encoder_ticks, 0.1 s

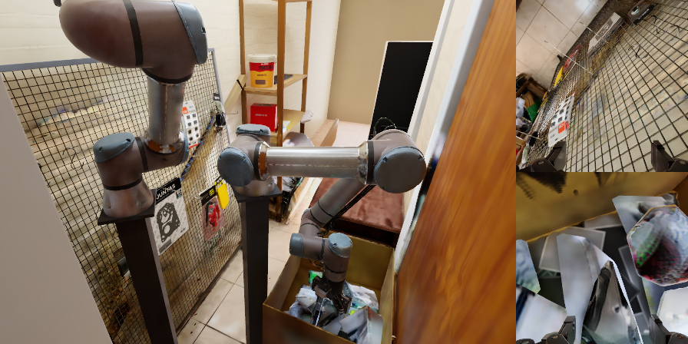R joints -212 -174 -127 31 90 -60, -282 -418 -184, 0 -1 -100, 88 48 0, 78. L joints -75 -53 -112 -76 83 14, 372 140 625, 50 0 -87, 0 100 0, 87. Camera -841 14 720, 85 -25 -46, -28 -96 0
-361,73,599,2396,3069,1365,78,1196,1442,771,1185,2990,2205,87

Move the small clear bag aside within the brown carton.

-366,52,617,2399,3069,1362,77,1196,1442,771,1185,2990,2205,88
